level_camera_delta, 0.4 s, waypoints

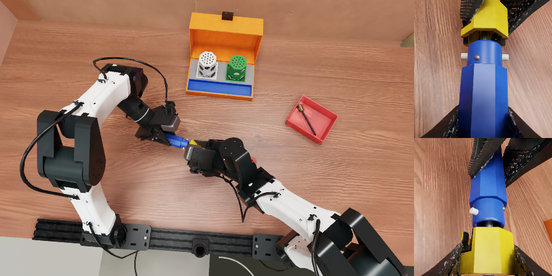R -25 719 208, -69 51 52, 26 -49 83, 37. L -106 721 237, 60 69 -40, -31 -26 -91, 32. Camera 814, 1 95 32, 100 -1 0

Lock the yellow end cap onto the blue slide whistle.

R481499507501501500496 L500500500500500500468
